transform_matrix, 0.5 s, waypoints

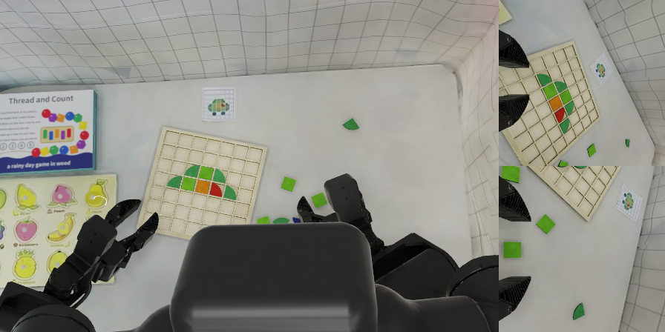R 220 -138 71, 55 16 -82, 27 -96 0, 66. L 219 207 94, 55 -50 -67, -68 -73 -1, 33. Camera 95 17 1264, 16 -2 -99, -10 -99 0
right matrix: 0.786 0.275 0.554 0.220 0.224 -0.962 0.158 -0.138 0.576 0.000 -0.817 0.071; gripper: 0.066
left matrix: 0.489 -0.680 0.546 0.219 -0.459 -0.733 -0.501 0.207 0.741 -0.006 -0.671 0.094; gripper: 0.033

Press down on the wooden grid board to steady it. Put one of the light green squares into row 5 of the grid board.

right matrix: 0.787 0.278 0.551 0.222 0.228 -0.961 0.158 -0.138 0.574 0.002 -0.819 0.070; gripper: 0.065
left matrix: 0.436 -0.775 0.458 0.217 -0.541 -0.632 -0.554 0.208 0.719 -0.007 -0.695 0.072; gripper: 0.013
